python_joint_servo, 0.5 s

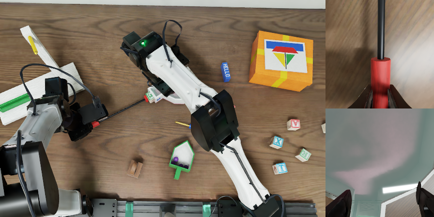R joints 39 146 138 -88 16 87, 394 3 73, 8 -29 -95, -74 -66 14, 63. L joints 11 92 46 -40 14 71, 259 260 31, 10 -21 -97, -87 -49 2, 16. Camera 27 30 892, 33 -1 -95, 1 -100 2
right.servo_j([0.672, 2.553, 2.400, -1.528, 0.276, 1.517])
right.gripper.move(0.063)
left.servo_j([0.187, 1.602, 0.795, -0.705, 0.238, 1.244])
left.gripper.move(0.016)

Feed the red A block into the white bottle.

right.servo_j([0.314, 2.257, 2.167, -1.472, 0.155, 0.858])
left.servo_j([0.017, 1.676, 0.886, -0.684, 0.211, 1.046])
left.gripper.move(0.000)
